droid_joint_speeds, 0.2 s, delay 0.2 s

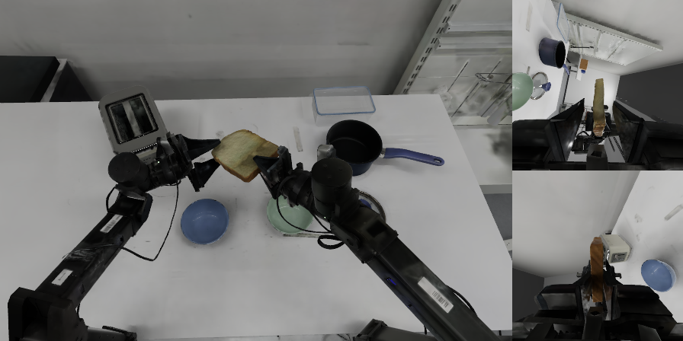R joints 38 75 80 -19 -6 87, 330 -32 328, 68 68 -26, -19 -18 -97, 14. L joints -15 89 62 39 56 -113, 378 55 301, 33 -94 10, 19 18 97, 48. Camera -1 -21 862, 51 -1 -86, -2 -100 0

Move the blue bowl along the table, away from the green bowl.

[-0.31, -0.04, 0.07, -0.39, 0.01, 0.05, 0.87, 0.25, -0.22, 0.23, -1.38, 0.38, 1.14, 0.43]
